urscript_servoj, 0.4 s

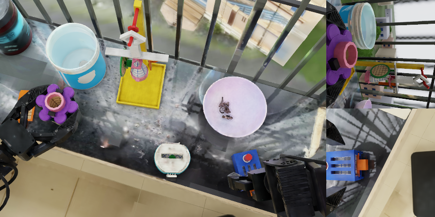R joints 2 -58 38 -134 73 -32 76, 227 -188 33, 25 0 -97, 0 100 1, 77. L joints -29 56 -73 -71 60 -41 -30, 474 191 110, 58 -81 -14, -81 -58 2, 86. Camera 174 34 891, 28 -6 -96, -21 -98 0
servoj([0.0286, -1.0121, 0.6588, -2.3402, 1.2750, -0.5569, 1.3314]) # right
rq_move(65) # right
servoj([-0.5145, 0.9756, -1.2775, -1.2461, 1.0457, -0.7140, -0.5225]) # left
rq_move(43) # left

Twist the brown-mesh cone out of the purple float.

servoj([0.0328, -1.0935, 0.5967, -2.5290, 1.2413, -0.5535, 1.3378]) # right
servoj([-0.5436, 1.0874, -1.2734, -1.4198, 1.0474, -0.6528, -0.4695]) # left
rq_move(146) # left
